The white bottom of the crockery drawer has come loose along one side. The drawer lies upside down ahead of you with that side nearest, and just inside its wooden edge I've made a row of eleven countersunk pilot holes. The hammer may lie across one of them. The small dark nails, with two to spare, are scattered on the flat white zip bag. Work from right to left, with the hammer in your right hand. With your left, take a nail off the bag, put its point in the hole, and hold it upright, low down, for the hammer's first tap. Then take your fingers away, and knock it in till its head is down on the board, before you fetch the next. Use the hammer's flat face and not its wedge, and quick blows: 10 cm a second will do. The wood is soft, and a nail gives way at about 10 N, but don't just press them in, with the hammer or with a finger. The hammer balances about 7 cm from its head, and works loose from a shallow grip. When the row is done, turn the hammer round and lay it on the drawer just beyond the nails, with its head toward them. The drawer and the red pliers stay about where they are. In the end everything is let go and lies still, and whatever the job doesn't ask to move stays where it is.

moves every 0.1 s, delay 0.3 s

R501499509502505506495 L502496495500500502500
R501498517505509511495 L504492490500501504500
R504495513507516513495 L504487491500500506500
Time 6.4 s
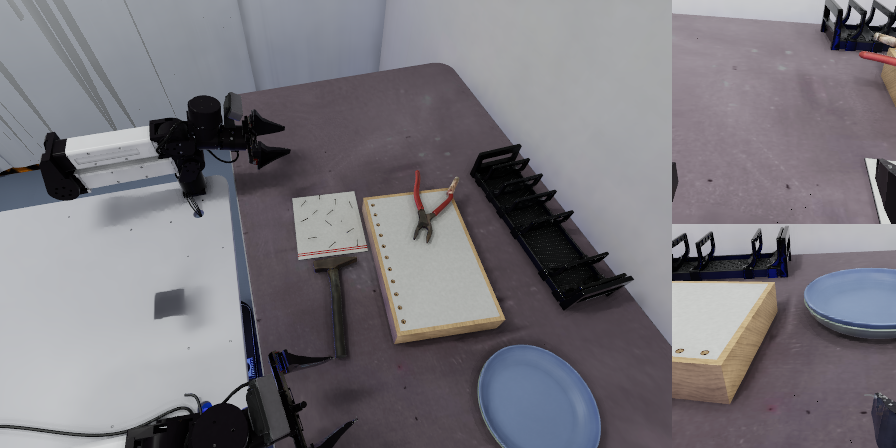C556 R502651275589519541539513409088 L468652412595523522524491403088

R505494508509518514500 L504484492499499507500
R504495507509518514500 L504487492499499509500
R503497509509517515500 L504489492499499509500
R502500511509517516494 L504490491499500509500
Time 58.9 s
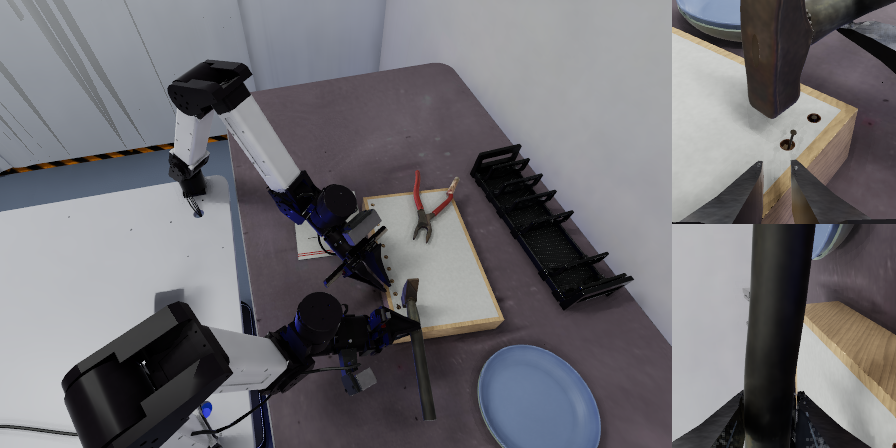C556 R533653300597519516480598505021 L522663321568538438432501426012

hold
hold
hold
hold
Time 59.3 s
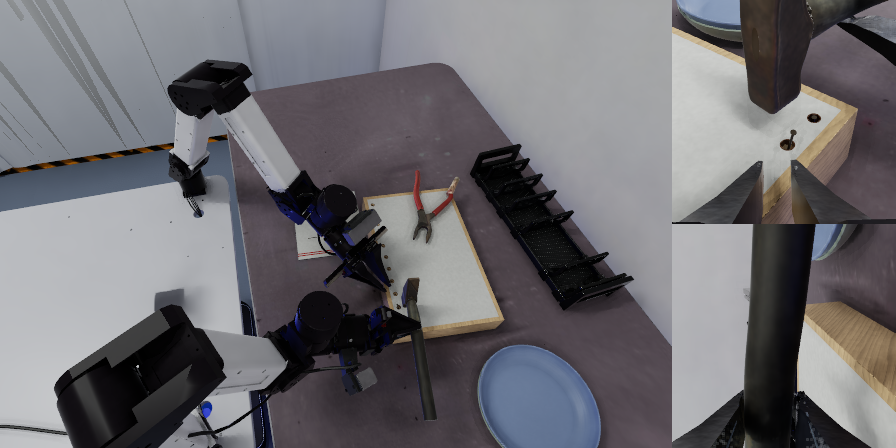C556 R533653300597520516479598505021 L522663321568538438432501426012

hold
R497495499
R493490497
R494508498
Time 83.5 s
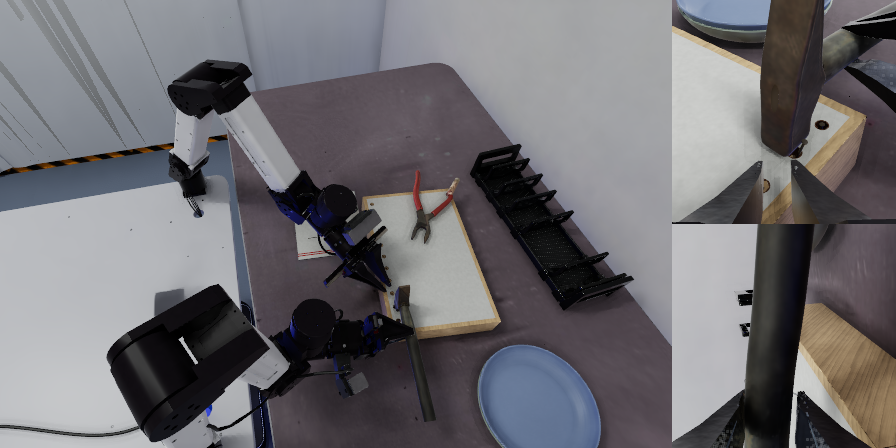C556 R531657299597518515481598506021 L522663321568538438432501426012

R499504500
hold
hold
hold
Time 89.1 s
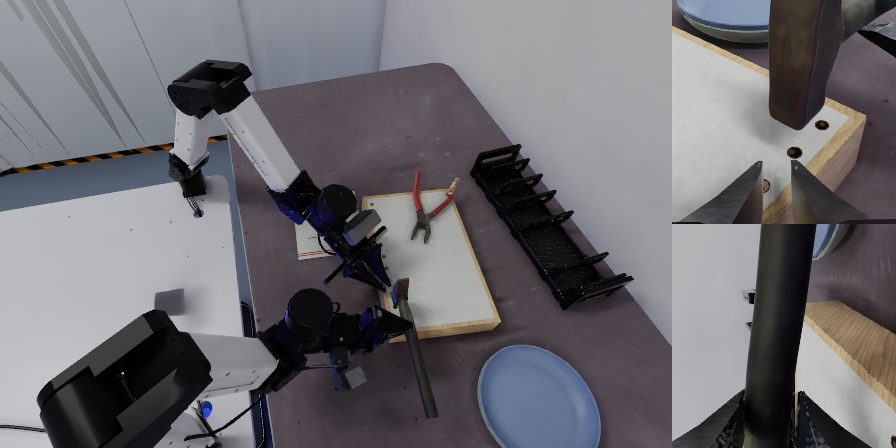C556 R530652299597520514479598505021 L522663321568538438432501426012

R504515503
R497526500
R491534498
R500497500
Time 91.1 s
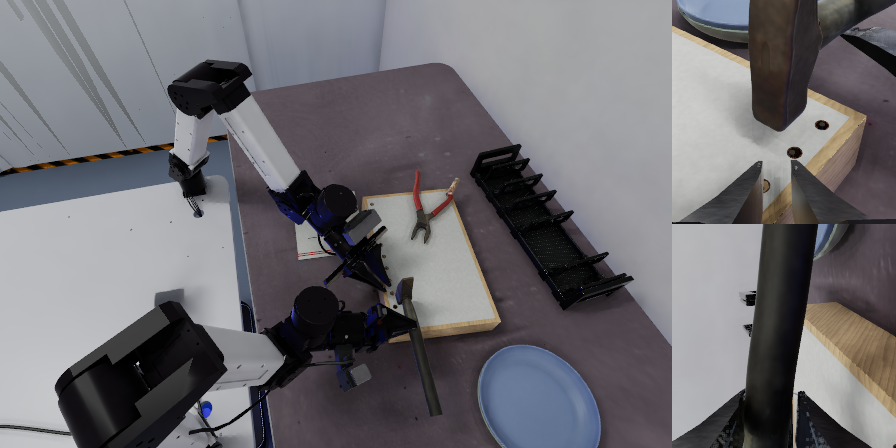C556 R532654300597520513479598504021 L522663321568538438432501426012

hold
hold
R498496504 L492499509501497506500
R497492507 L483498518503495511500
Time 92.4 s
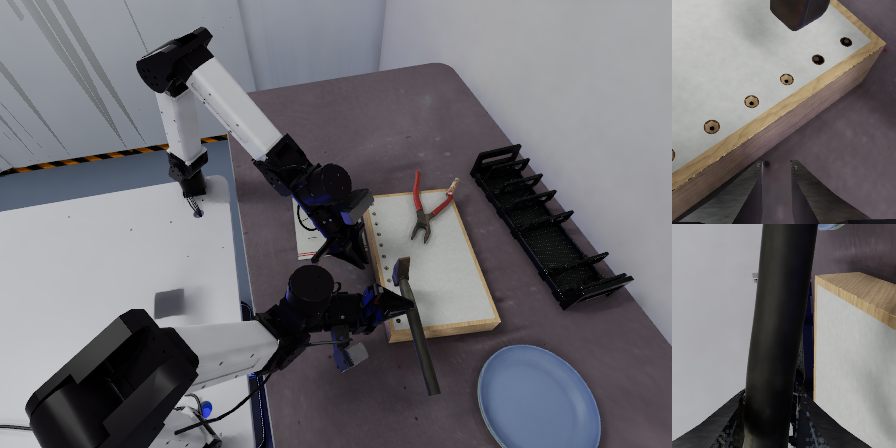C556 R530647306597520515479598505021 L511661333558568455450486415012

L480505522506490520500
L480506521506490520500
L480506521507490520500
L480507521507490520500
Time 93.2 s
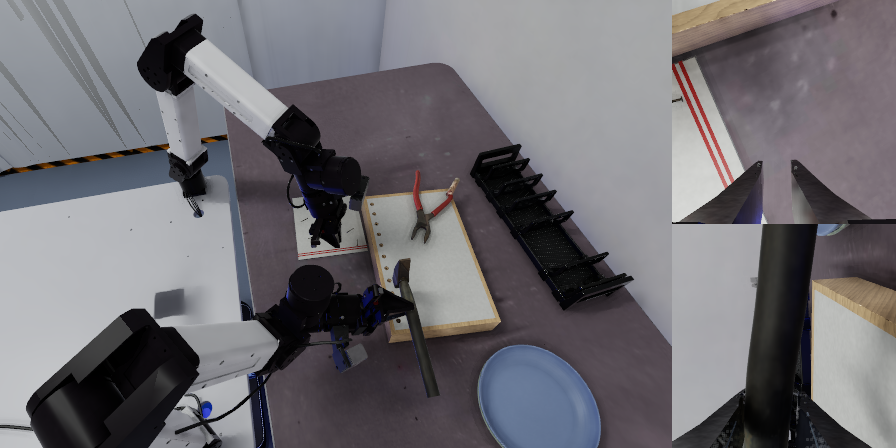C556 R530648306597520514479598505021 L497664348523595479482483403012

L482507516506490520500
L482508514506491521500
L483508514506491521500
L484508513506491520500
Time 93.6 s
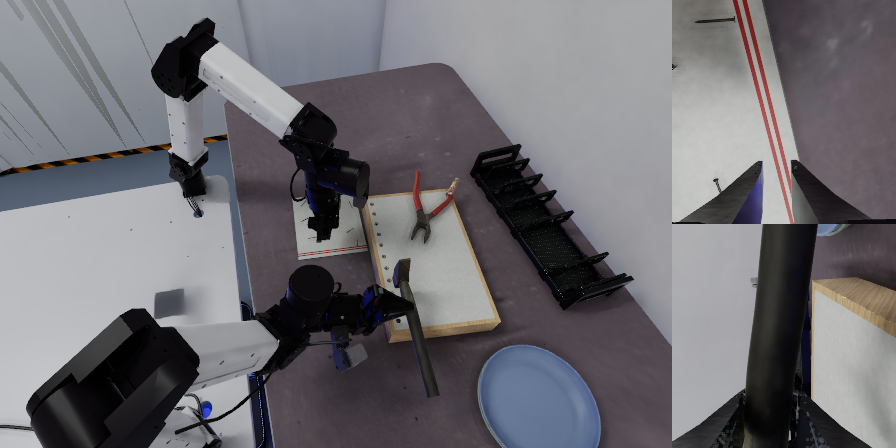C556 R530648306597520514479598505021 L492667354502599488498488401012

L484508511506491520500
L488505507504493514500
L490504505503496509500
L493504504502497506500
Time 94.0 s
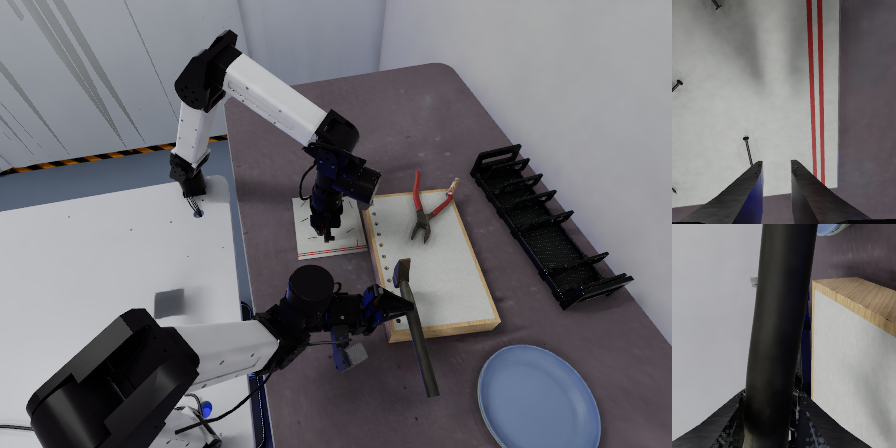C556 R530648306597520514479598505021 L488670358479598494511496401012

L494506504502497506500
L494507504502497507500
L494507504502498507500
L493506504502498506500
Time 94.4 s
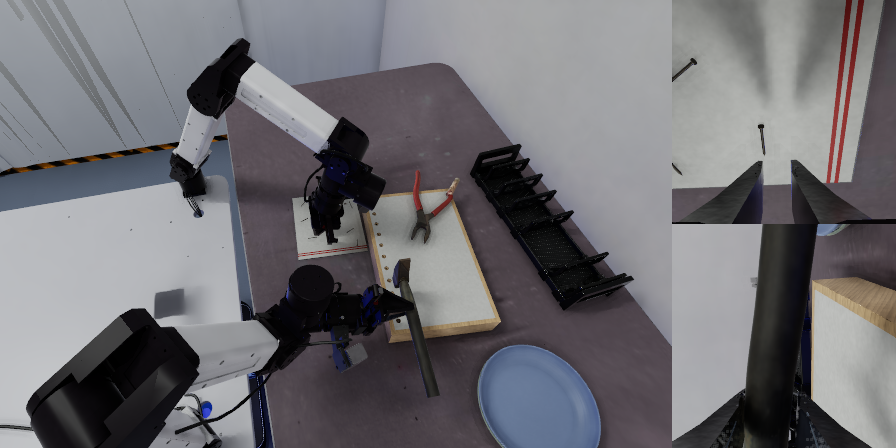C556 R530648306597520514479598505021 L486672359472596495515499401012

L494503504502498505500
L495501503501499504500
L495500502501499503500
L496499501
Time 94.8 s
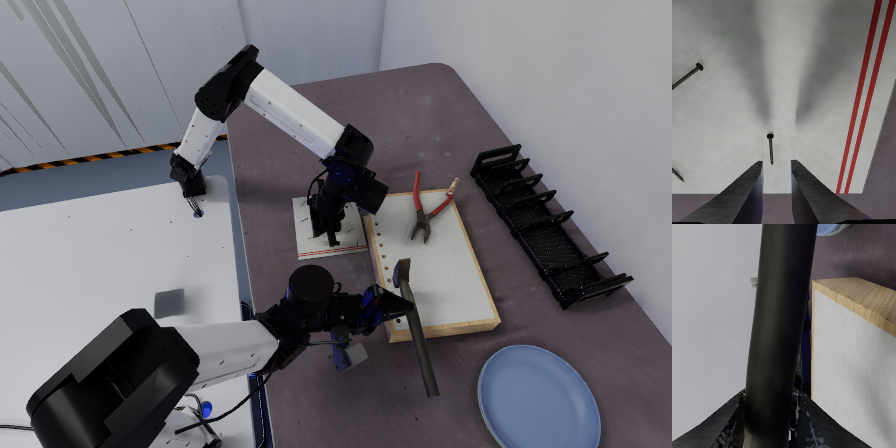C556 R530648306597520514479598505021 L486675360467594495517501402012

L496499501
L496499501
L497499501
L498500501
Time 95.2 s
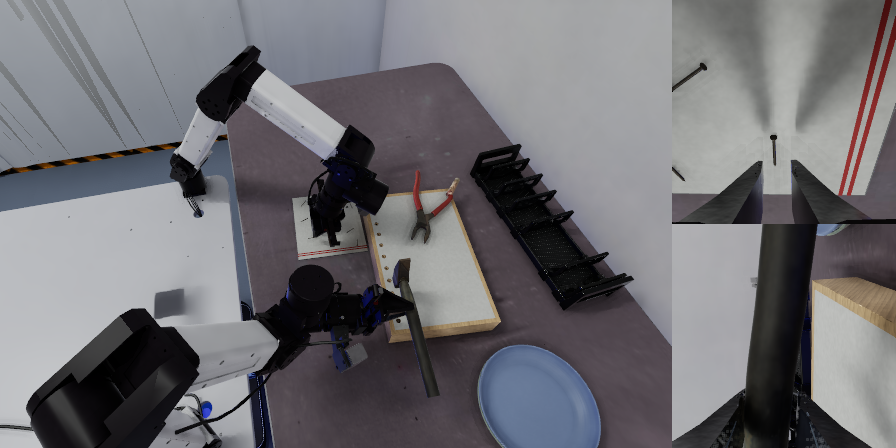C556 R530648306597520514479598505021 L485675360466594496518502402012

hold
hold
L499507499
L498513498500499500500
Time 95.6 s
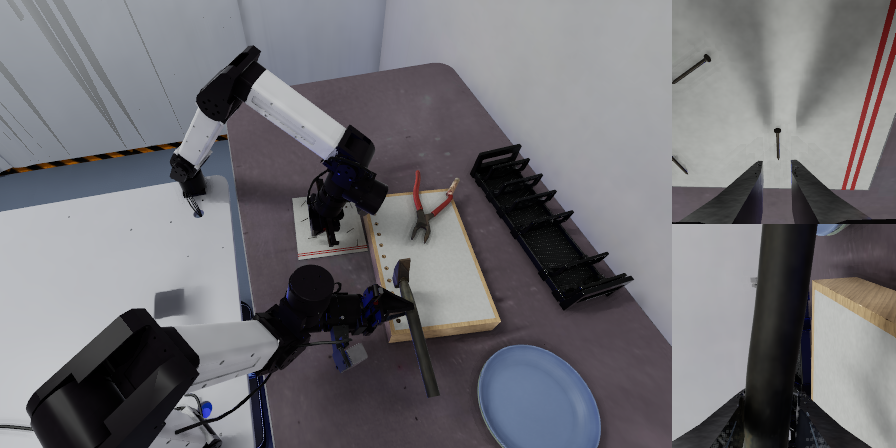C556 R530648306597520514479598505021 L485675360465594496518503402012

L499515499
L499514499
L500509499
L500504499
L500504499500500500488
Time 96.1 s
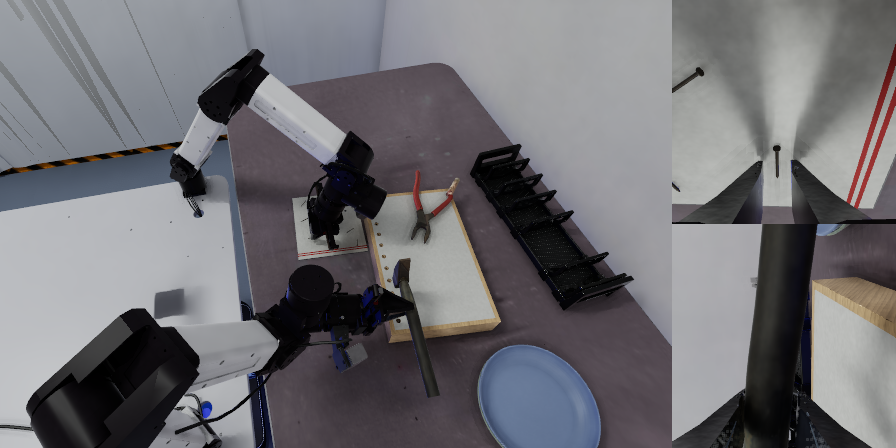C556 R530648306597520514479598505021 L484679360465593496519503402012

L500504500500500500488
L500504501
L500504501
L500504500
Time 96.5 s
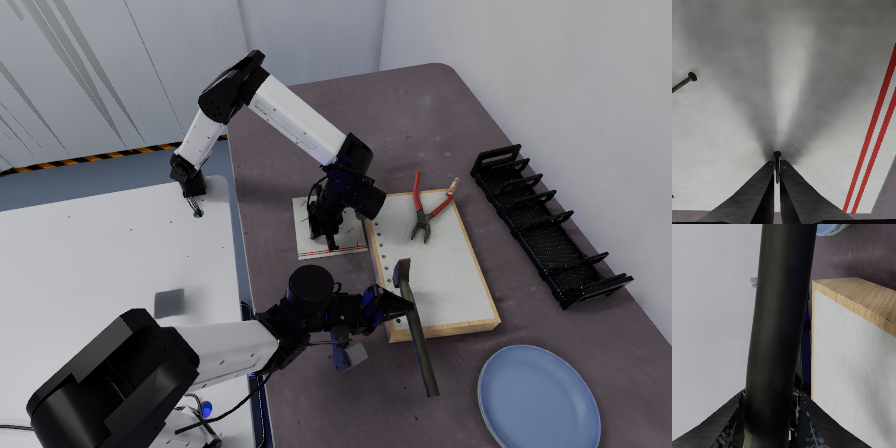C556 R530648306597520514479598505021 L484679360465593495520502402000

L500504500
L503490497499502496500
L507476495498504491500
L509474493496508486500
L511479493495510482500
L512487492495510481500
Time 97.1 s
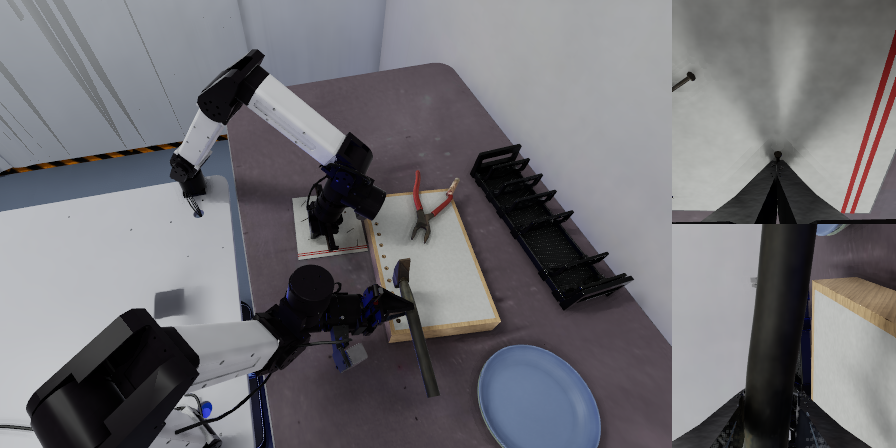C556 R530648306597520514479598505021 L485677359468595494518500402000

L514488491495510481500
L516488489495511480500
L517488488495511480500
L518488487494511479500
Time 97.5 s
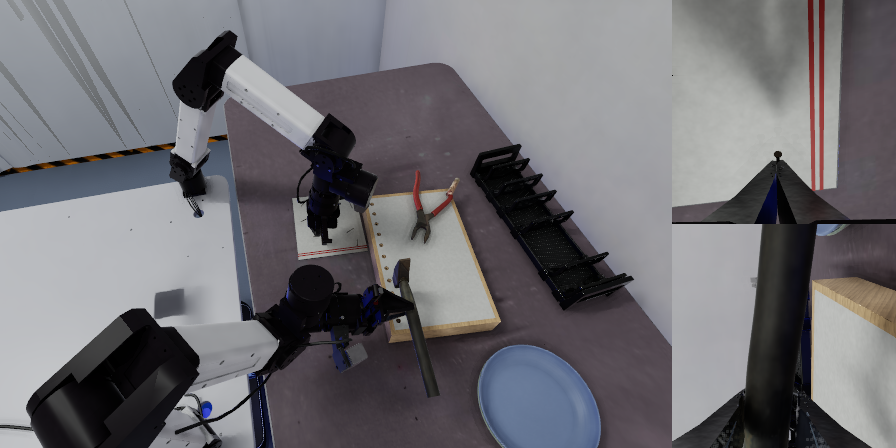C556 R530648306597520514479598505021 L488671356486599491508492401000

L519488487494510479500
L521488485495510479500
L522488484495510479500
L522488483494511479500
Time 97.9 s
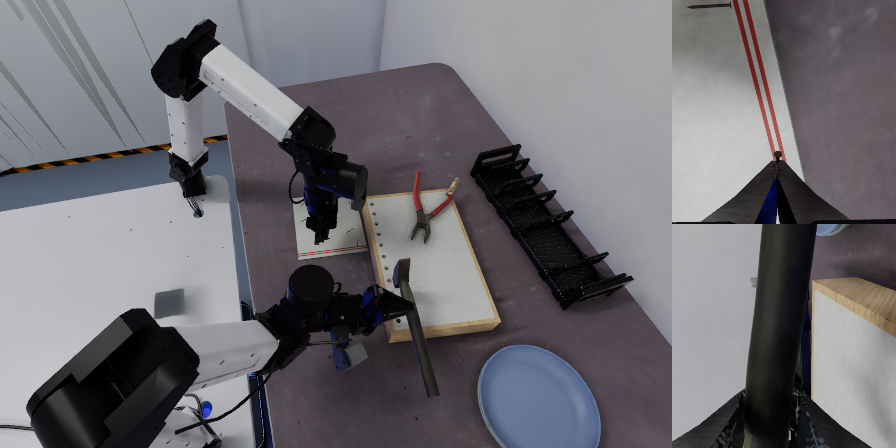C556 R530648306597520514479598505021 L492668352508598484493484402000

L522488483494511479500
L522488482494511478500
L522488482494510478500
L523487481494510478500
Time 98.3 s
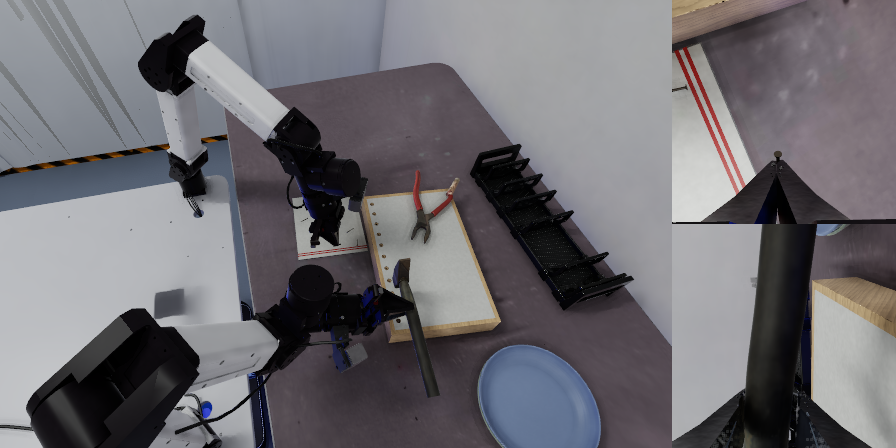C556 R530648306597520514479598505021 L498665346528593475477481405000

L523487481494510478500
L522488481493511478500
L521488480493511478500
L520489480493511478500
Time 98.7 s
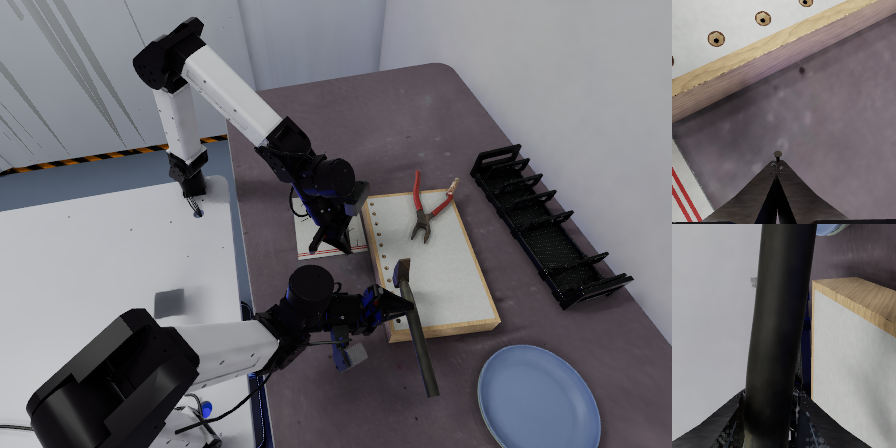C556 R530648306597520514479598505021 L506664340548580464460483410000

L520488481493511478500
L519488482493511478500
L518489483493511478500
L519490483493511477500
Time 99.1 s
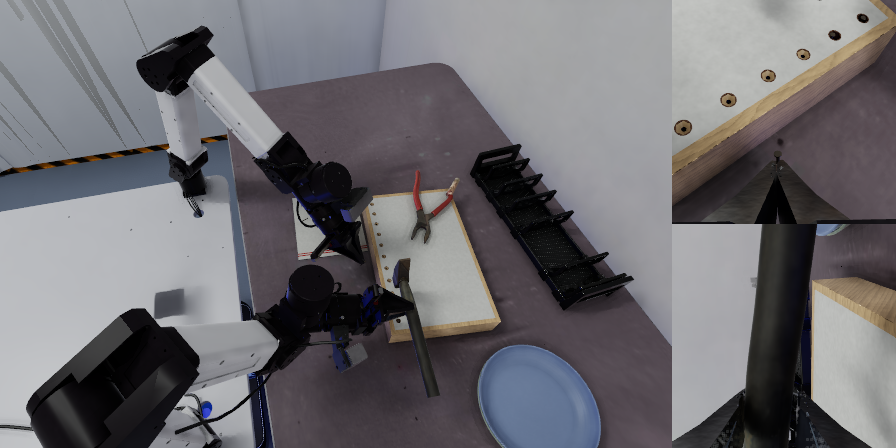C556 R530648306597520514479598505021 L511664335558566453447487416000

L518490483494510479500
L513489488496507484500
L510491490497504491500
L511492490498502494500
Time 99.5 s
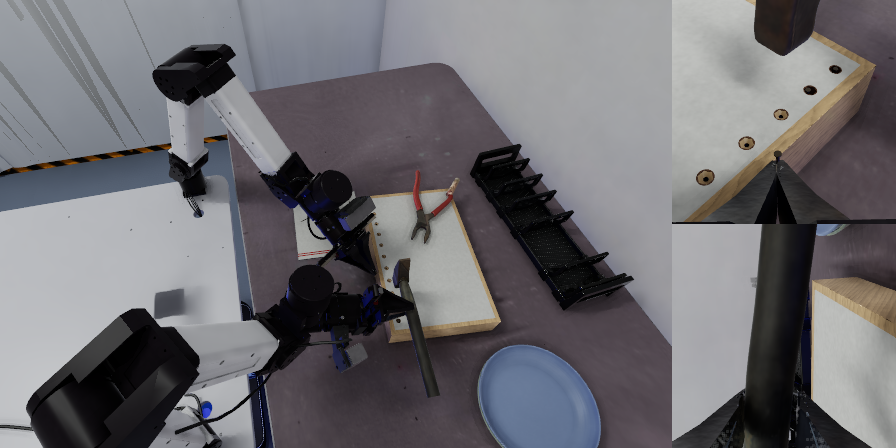C556 R530648306597520514479598505021 L518664328565545439434496425000

L510494491499501496500
L508493491499501496500
L508494493499501497500
L508494493499501497500
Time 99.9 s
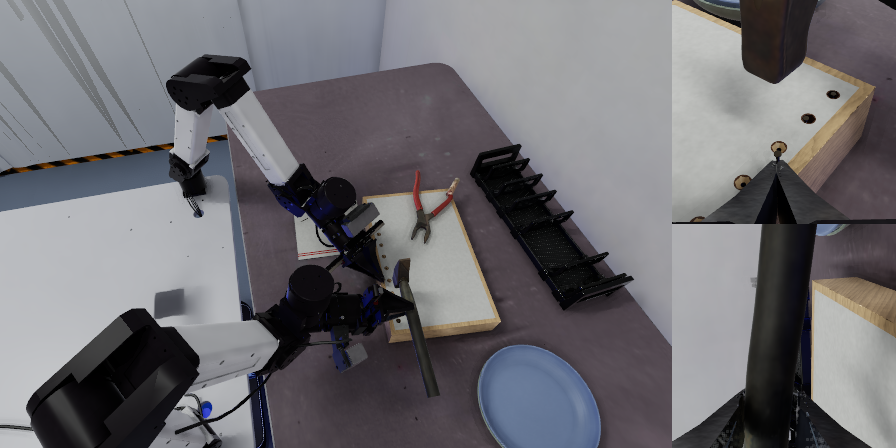C556 R530648306597520514479598505021 L521665325566540437431499427000

L508494493499501497500
L507495493499501497500
L505494495
L503493497
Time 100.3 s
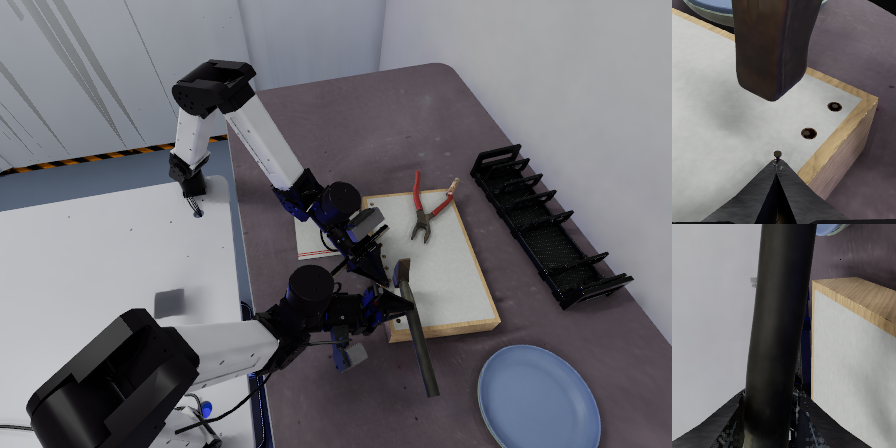C556 R530648306597520514479598505021 L523665323566540436431499428000

L502494498
L502494498
L502494498
L502493498
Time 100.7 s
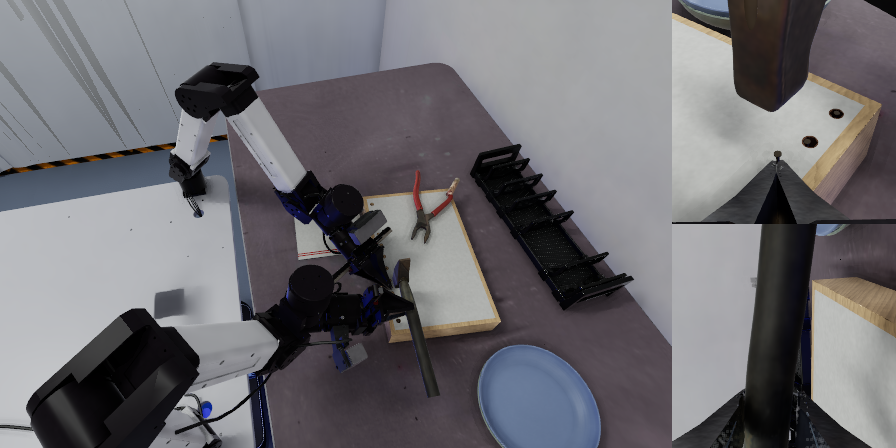C556 R530648306597520514479598505021 L524665322566539436431499428000

L501494498
L501496499
L501496500
L500497500
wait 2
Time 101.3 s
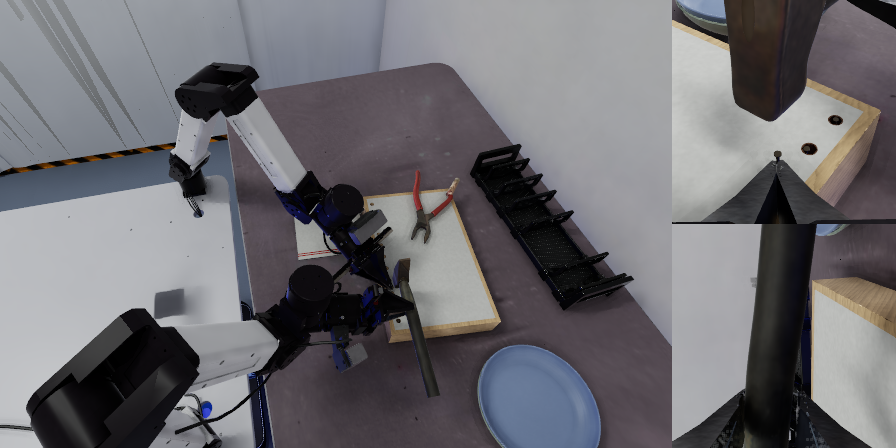C556 R530648306597520514479598505021 L524664322566538436431500428000

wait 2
R499502498 L500502500
R498504497 L500503500
R499503498 L500506500
R499503498 L499510501
L499510501
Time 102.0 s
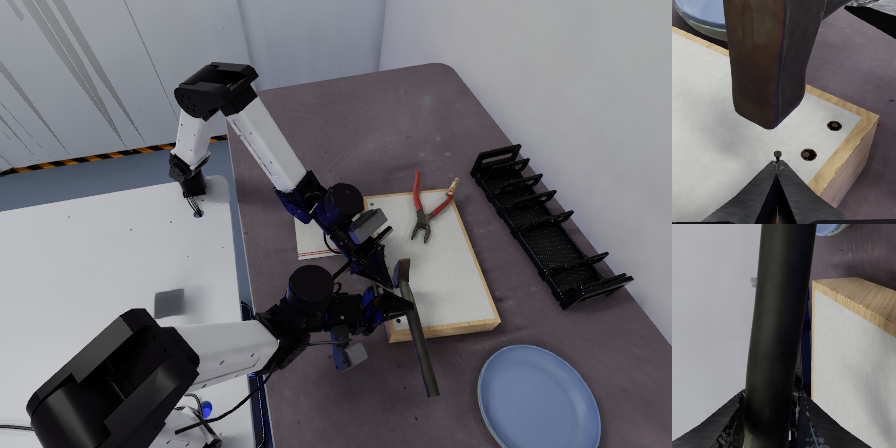C556 R530648306597520514479598505021 L524663321567537435430500428000

L498509501
L499508501
L499508501
R500516499 L499507501
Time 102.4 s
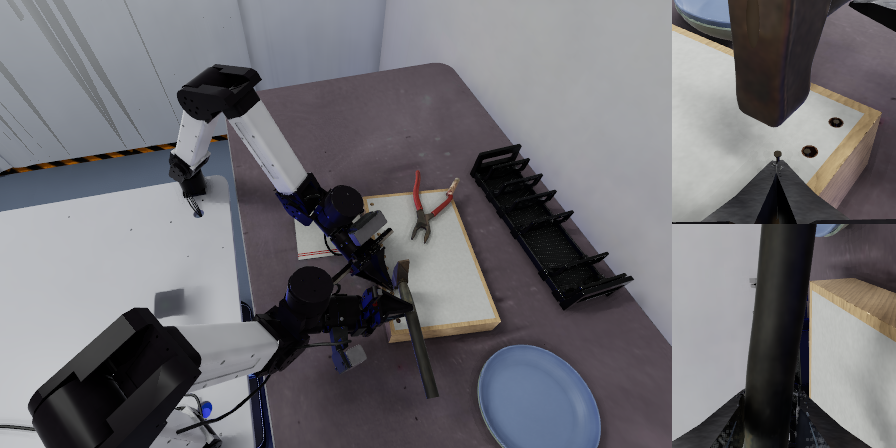C556 R530648306597520514479598505021 L525665321567537435430500428000

R500530500 L499505501
R499537500 L499505501
R500522501 L499505501
R498519499 L499502501
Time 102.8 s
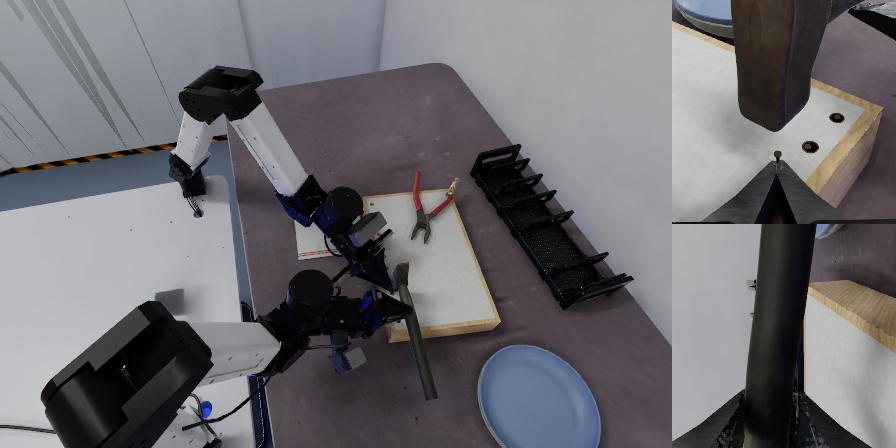C556 R530655305597521513478597504021 L525666321567537435430500428000

R496503498494499503490 L499502500
R496487498494498504490 L499502500
R497473500496498503490 L499502501
R498482502498499502490
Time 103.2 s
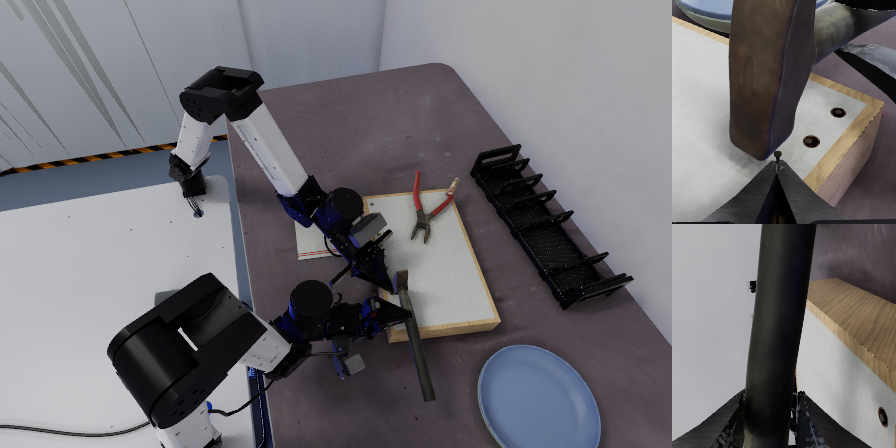C556 R531657305598517513482598509021 L525667321567537435430500428000

R497494504498499502490 L499501500501500501514
R494501505497499502490 L500500500501500501512
R497498504 L496495505500500500508
R499497502 L493490510
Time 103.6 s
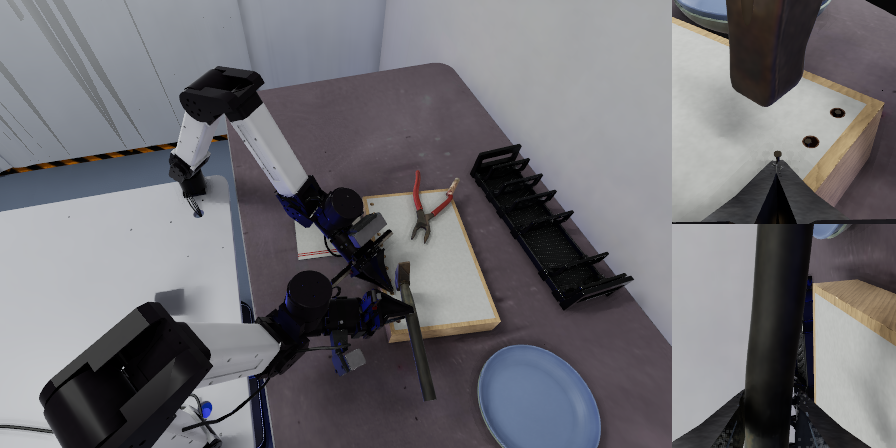C556 R530649305597519514480598506021 L524667321567537435430500428002

R502498501 L489487516
R503499501 L487487519
R501514501 L492492512
R498529500 L499495504
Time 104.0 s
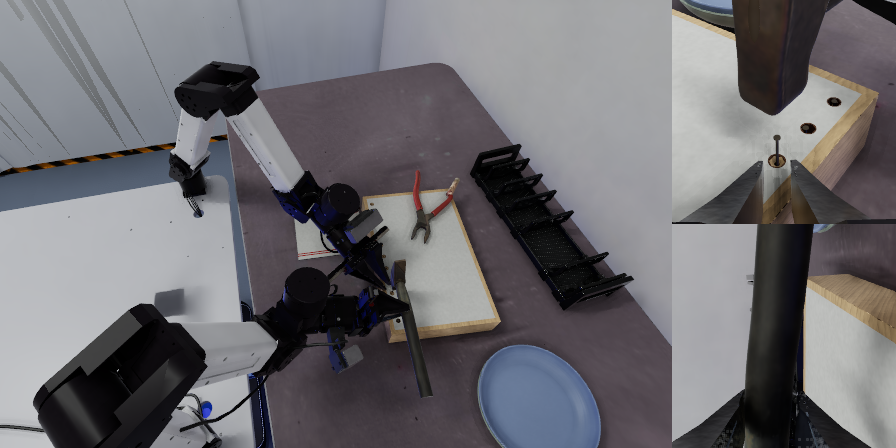C556 R529650306597520514479598504021 L522665324566538436430500428012

R495536498 L501496499
R499504500 L501496499
R500486500496499502490 L501496500
R501475501496499503490 L501496500
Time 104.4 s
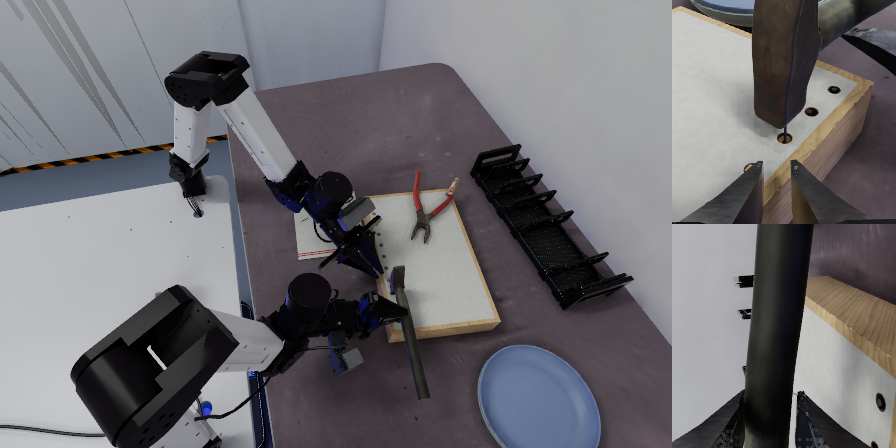C556 R529656306597519514480598506021 L519664328566538436430500428012

R500496501 L501496500
R497526500 L501498500
R494542498497499502490
R498507500
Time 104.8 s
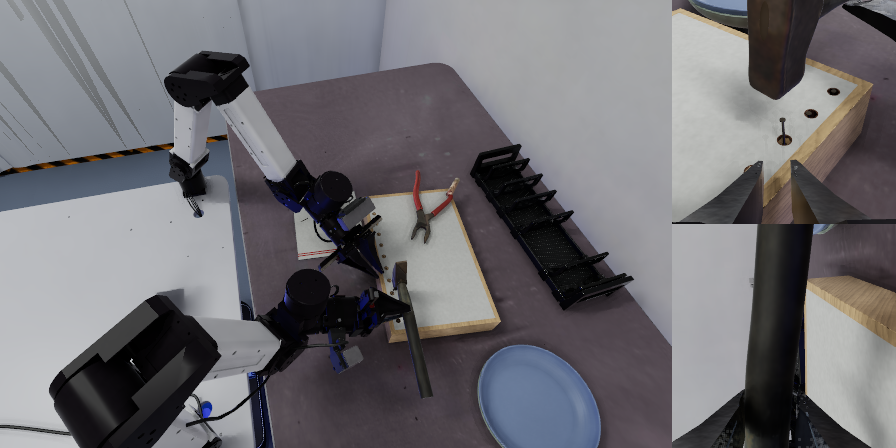C556 R529650306597518513481598507021 L519663328566538435430500428012

R500485501497499502490
R502475502496499503490
R500496502
R496526500
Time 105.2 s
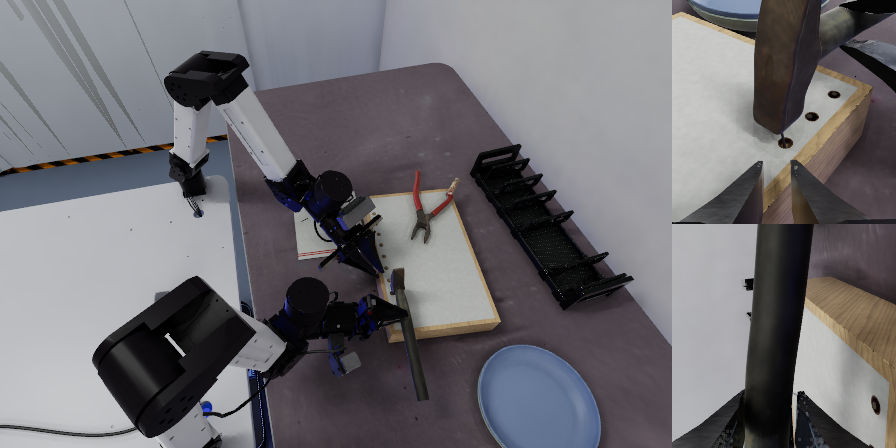C556 R529655306597519513480598506021 L519663328566537435430500428012

R494542498497499502490
R498507500
R500484501497498502490
R502473502496499503490
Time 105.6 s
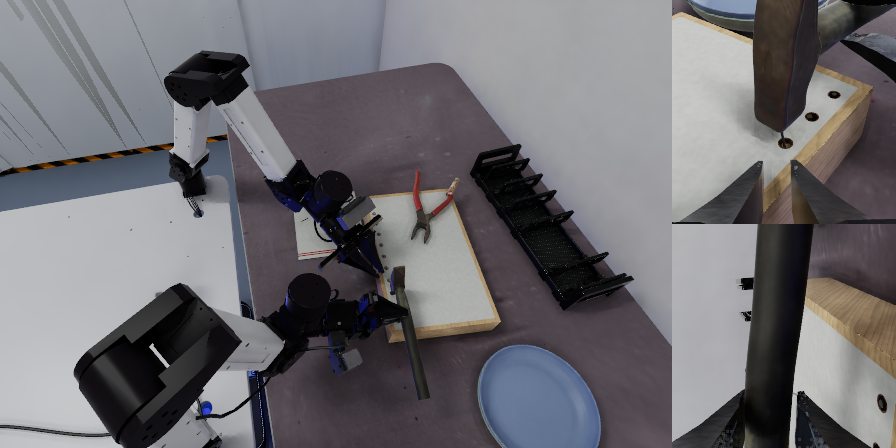C556 R529657306598517513482598508021 L519663328567537435430500428012

R501496502
R496527499
R493543497497499502490
R498507500
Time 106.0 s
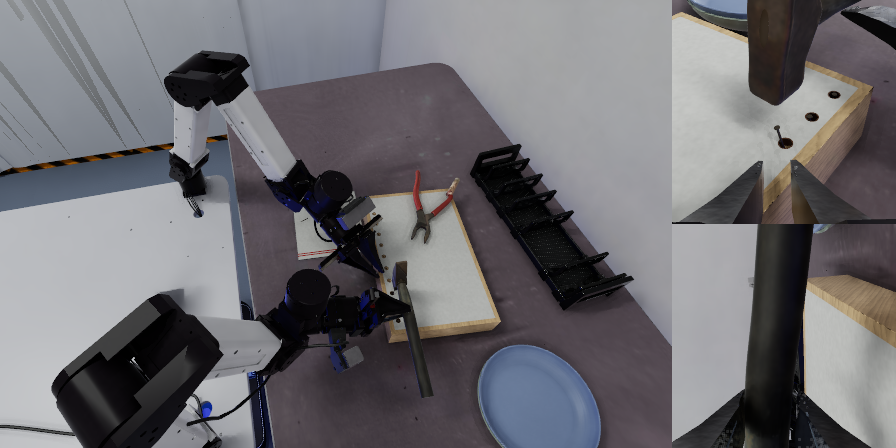C556 R530650307597518514481598508021 L519663328566537435430500428012

R500483501497499501490
R502473502496499502490
R501495502
R497526499
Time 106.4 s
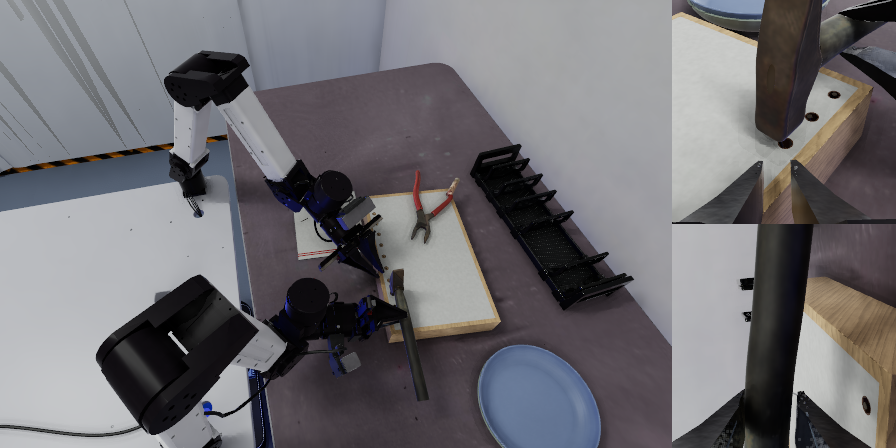C556 R529655306597519513480598506021 L519663328566537435430500428012

R494542497497499502490
R498508500
R500483502497499502490
R502472502497499503490
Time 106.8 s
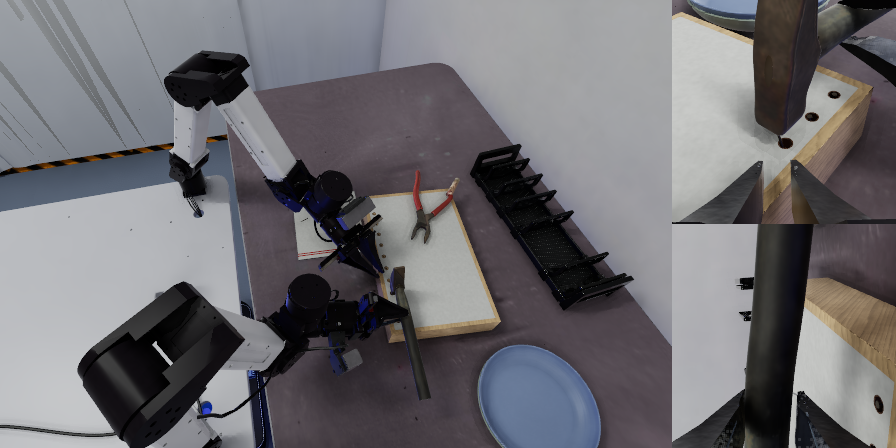C556 R529657306597519513480598506021 L519663328566537435430500428012

R500496502
R496527499
R494543498497499502490
R498507501
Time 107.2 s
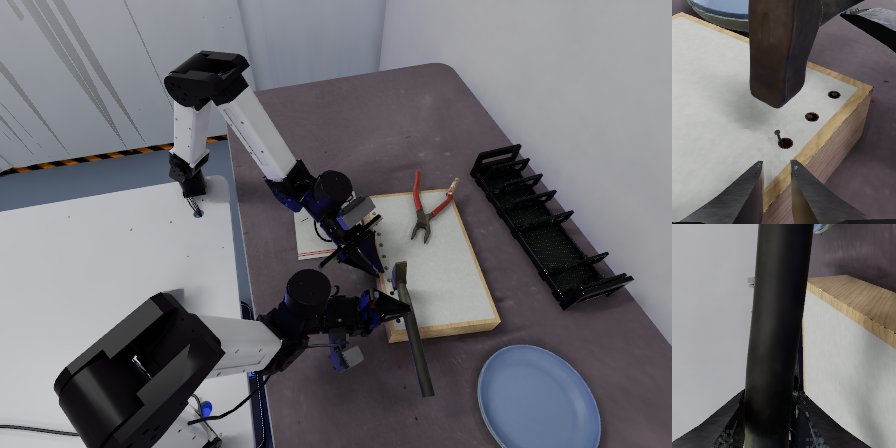C556 R530651307597518513481598507021 L519663328566537435430500428012

R500483502497498501490
R501472502497499502490
R500496502
R497526500
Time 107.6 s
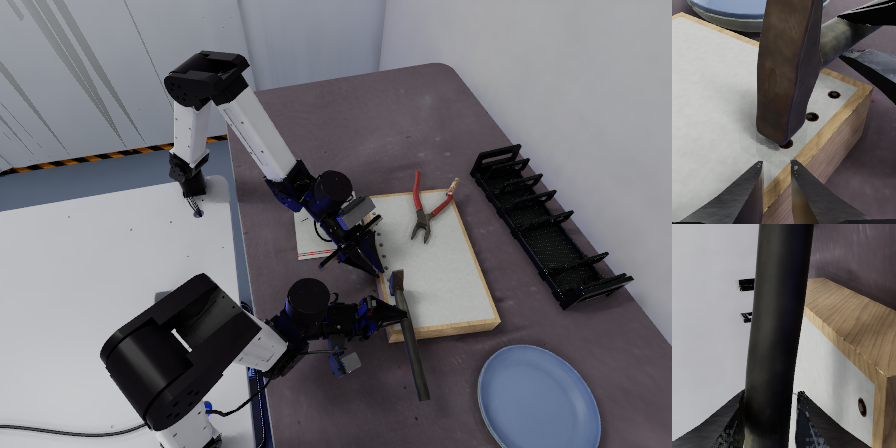C556 R529656306597519513480598506021 L519663328566537435430500428012

R494542498497499502490
R498507500
R500483501497499502490
R502473501496499503490
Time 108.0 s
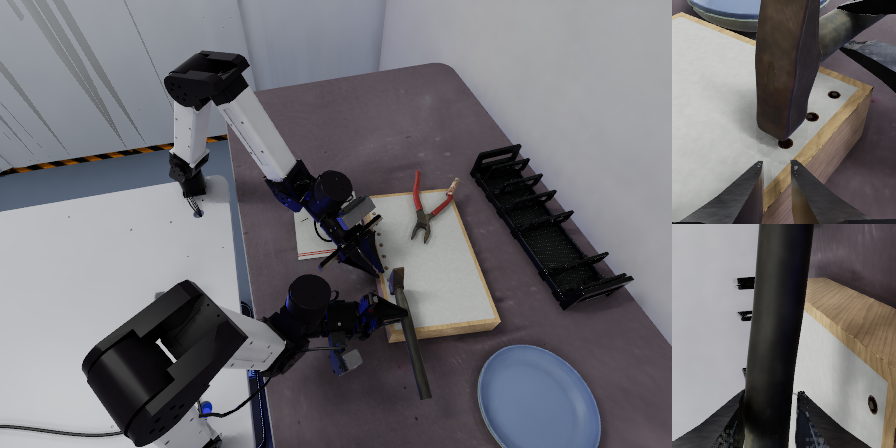C556 R529658306598518513481598508021 L519663328566537435430500428012

R500496501
R496527500
R493543498498499502490
R498507500
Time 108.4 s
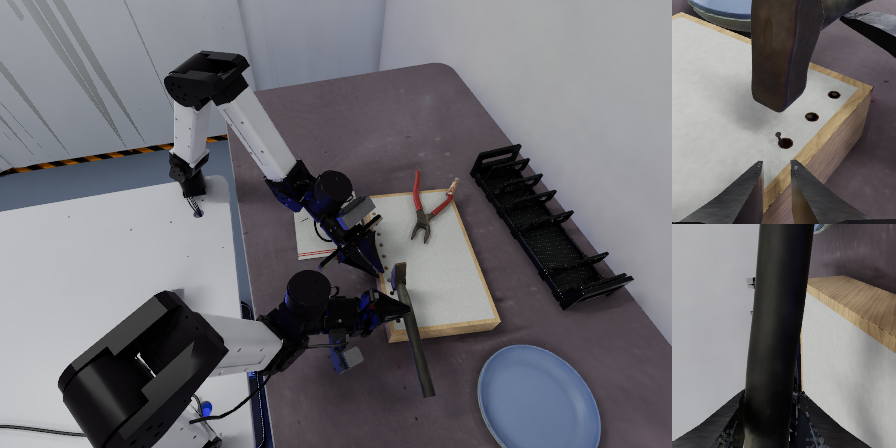C556 R530652307597518513481598507021 L519663328566537435430500428012

R501483501497498501490
R502472502496499502490
R501496501
R496526499
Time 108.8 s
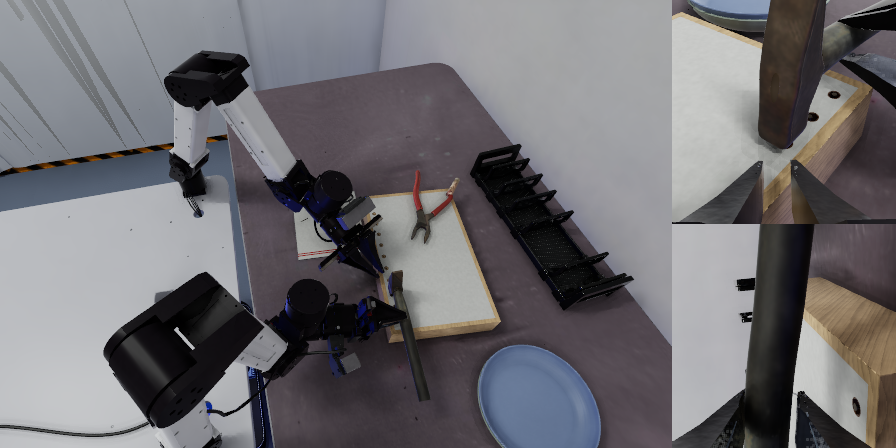C556 R529658306597518513480598507021 L519663328566537435430500428012

R493542498497499502490
R498507500
R501483501498499501490
R502472501497499502490
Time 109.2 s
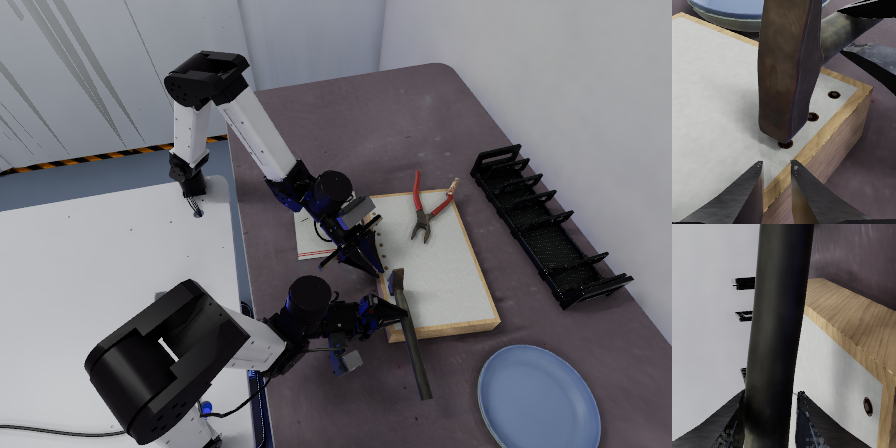C556 R529659306597518513481598508021 L519663328566537435430500428012

R501496501
R497526500497499502490
R494539498497499502490
R496522499
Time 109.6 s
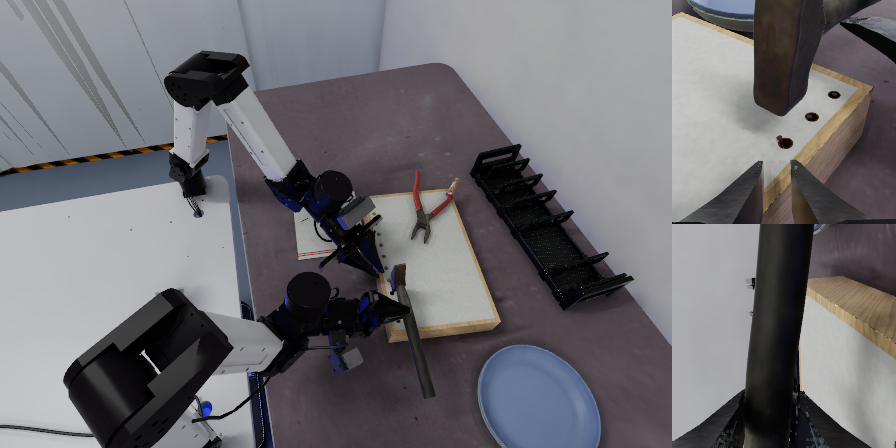C556 R530652306598518513481598507021 L519663328566537435430500428012

R498504500
R498496501495498503490
R499493501495499503490
R501490502
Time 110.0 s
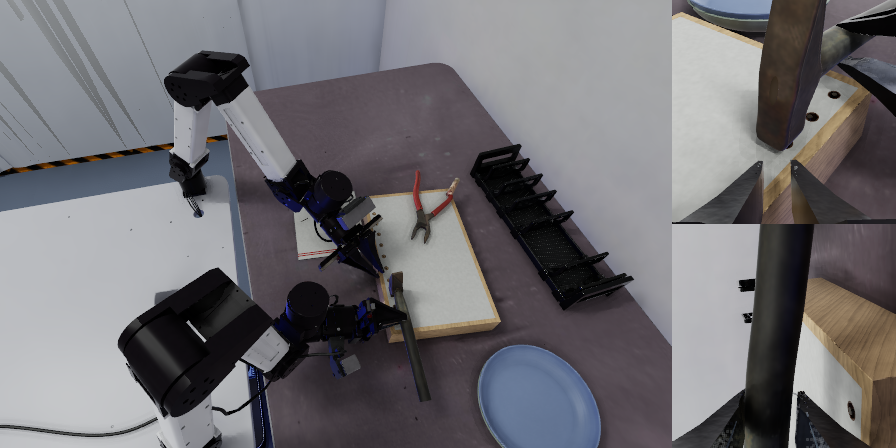C556 R529659306598516513482598509021 L519663328566537435430500428012

R501491501
R500493501
R501494501
R501493501
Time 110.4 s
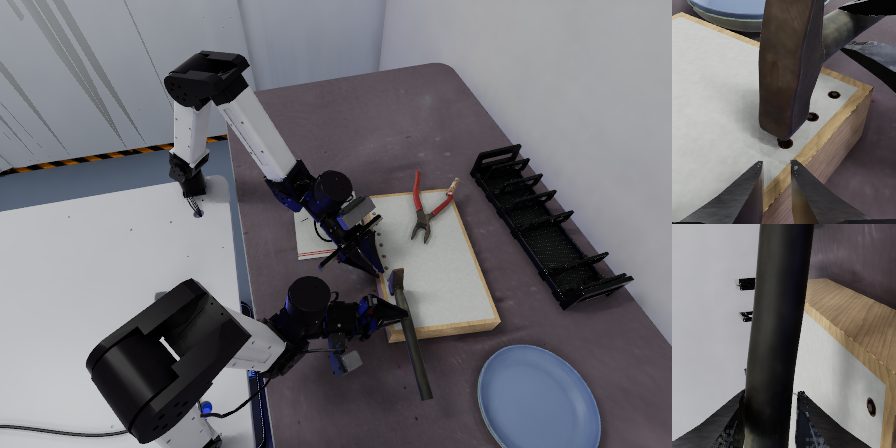C556 R529656306597519513480598506021 L519663328566537435430500428012

R501492501
R501493501
R501496501
R501498501
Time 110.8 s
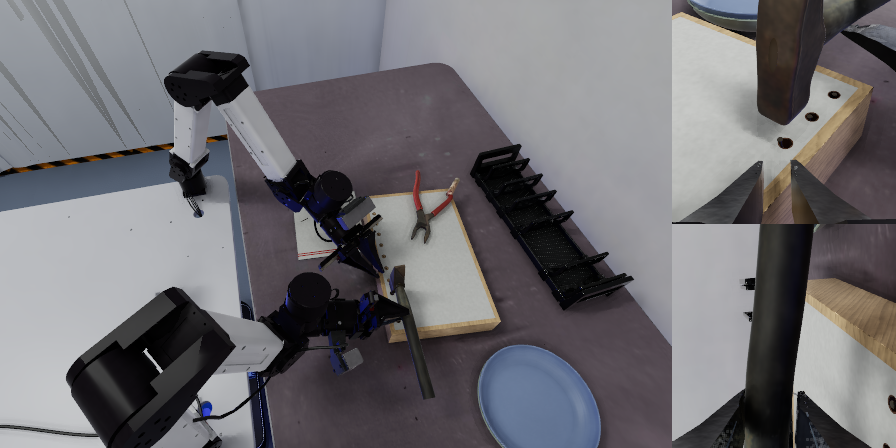C556 R529654306597519513480598505021 L519663328566537435430500428012

hold
R501499502
R500499502
hold
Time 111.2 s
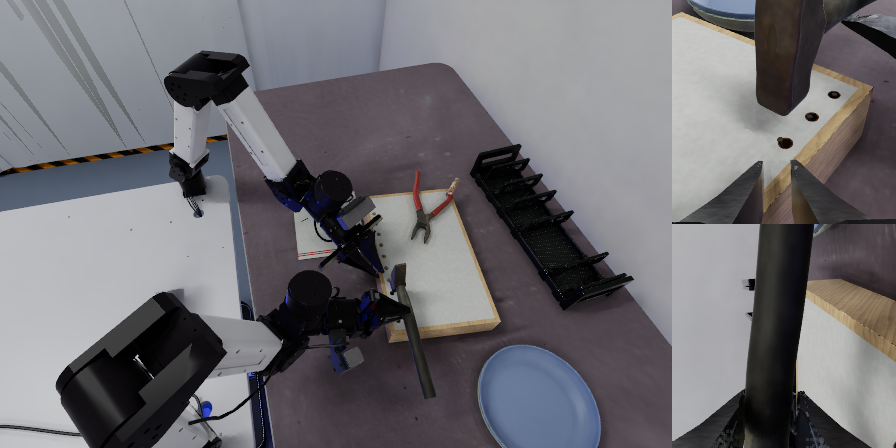C556 R529653306597520513479598505021 L519663328566537435430500428012

hold
R498514501
R496529500
R494538498
R498506498
R500483499
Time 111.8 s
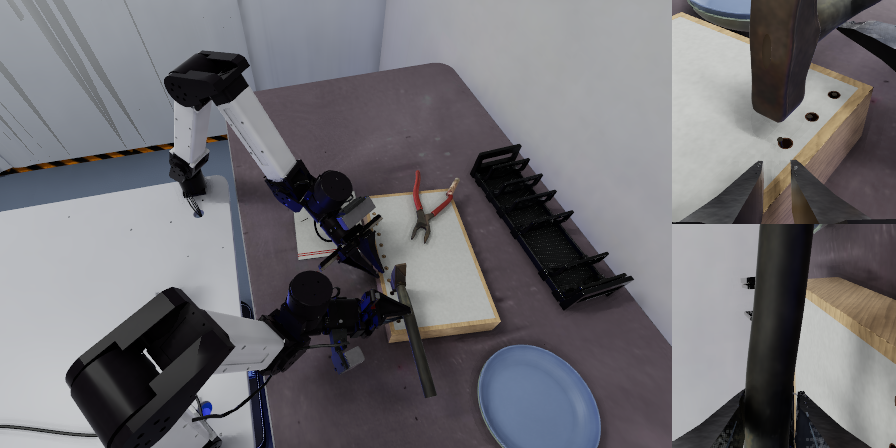C556 R530656307597520513479598504021 L519663328566537435430500428012

R502473499497499502490
R500497499
R496528498
R494541496498500503490
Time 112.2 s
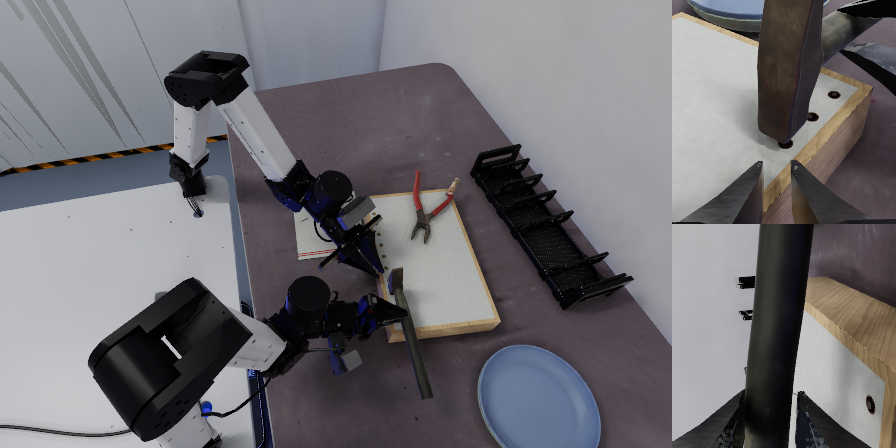C556 R529655307597518514481598506021 L519663328566537435430500428012

R496523498
R497505499
R497497498496499503490
R498493499496499503490
